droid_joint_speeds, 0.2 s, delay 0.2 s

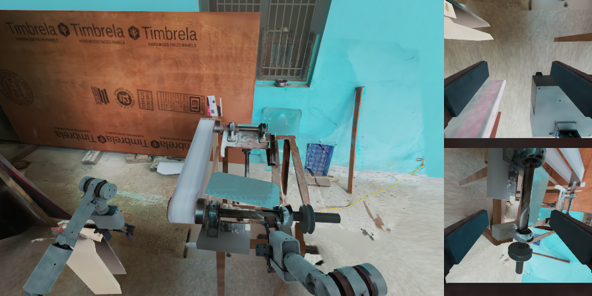R joints 98 -100 -111 -125 -12 92 -82, 460 -116 945, 69 14 -71, 71 6 70, 78. L joints -102 -84 105 -104 -8 112 -16, 532 400 773, 4 0 -100, -2 -100 -1, 78. Torso joints 575. Base. Camera 112 -3 1541, 80 3 -60, 3 -100 0

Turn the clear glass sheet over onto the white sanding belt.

[0.00, 0.00, 0.00, 0.00, 0.00, 0.00, 0.00, 0.00, 0.00, 0.00, 0.00, 0.00, 0.00, 0.00, 0.00, 0.00, 0.000, 0.050, 0.013, 0.00]
